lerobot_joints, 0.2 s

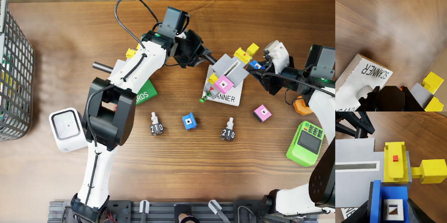R joints -13 96 59 -18 -44 -42, 410 -229 133, 56 58 -59, 70 -72 -4, 34. L joints -25 135 109 -29 34 -72, 484 -81 93, 20 -72 -67, 48 -52 70, 20. Camera 30 32 906, 30 1 -95, 0 -100 -1
{"right_j1.pos": -13.4, "right_j2.pos": 96.1, "right_j3.pos": 58.8, "right_j4.pos": -17.6, "right_j5.pos": -43.6, "right_j6.pos": -42.1, "right_grip.pos": 33, "left_j1.pos": -25.0, "left_j2.pos": 134.8, "left_j3.pos": 108.8, "left_j4.pos": -28.9, "left_j5.pos": 33.9, "left_j6.pos": -71.6, "left_grip.pos": 20}

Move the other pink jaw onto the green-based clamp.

{"right_j1.pos": -13.5, "right_j2.pos": 95.9, "right_j3.pos": 60.4, "right_j4.pos": -17.5, "right_j5.pos": -44.7, "right_j6.pos": -43.0, "right_grip.pos": 23, "left_j1.pos": -25.0, "left_j2.pos": 134.8, "left_j3.pos": 108.8, "left_j4.pos": -28.9, "left_j5.pos": 33.9, "left_j6.pos": -71.6, "left_grip.pos": 14}
